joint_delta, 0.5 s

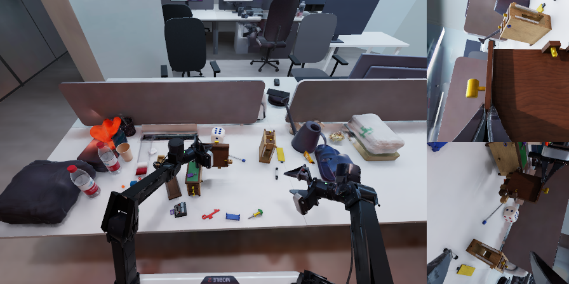R joints -21 71 71 -60 -52 -145, 306 -273 264, 56 63 -54, 36 41 84, 81. L joints -18 112 85 16 34 86, 520 28 236, 58 -79 -17, -27 1 -96, 6. Camera -57 29 865, 69 -2 -72, -2 -100 1

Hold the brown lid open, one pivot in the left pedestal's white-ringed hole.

R500500500500500500501 L516492489501516505494
